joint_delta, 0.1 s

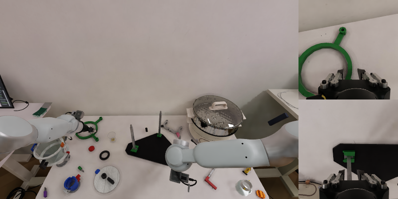R joints 22 55 -88 107 -43 -16 -66, 494 -140 100, 50 -12 -86, 26 97 1, 31. L joints 161 59 -64 -41 -122 16 15, 705 398 29, 48 -11 -87, -22 -98 0, 34. Camera 100 -9 833, 76 2 -65, 2 -100 -1

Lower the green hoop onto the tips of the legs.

R500500500500500500500501 L518512496529496502509501
